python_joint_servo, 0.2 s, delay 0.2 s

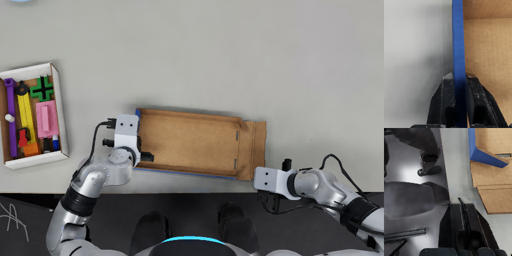R joints -45 -88 78 -25 40 9 36, 191 -145 26, 5 54 -84, 99 -10 0, 0. L joints -19 40 -13 -18 -95 64 62, 301 150 18, 58 -4 -81, -7 -100 0, 9. Camera 60 6 938, 28 1 -96, 3 -100 0
right.servo_j([-0.789, -1.543, 1.365, -0.436, 0.690, 0.151, 0.627])
right.gripper.move(0.000)
left.servo_j([-0.331, 0.705, -0.229, -0.317, -1.664, 1.124, 1.089])
left.gripper.move(0.009)

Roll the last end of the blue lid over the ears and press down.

right.servo_j([-0.749, -1.377, 1.355, 0.105, 0.723, -0.272, 0.866])
left.gripper.move(0.000)
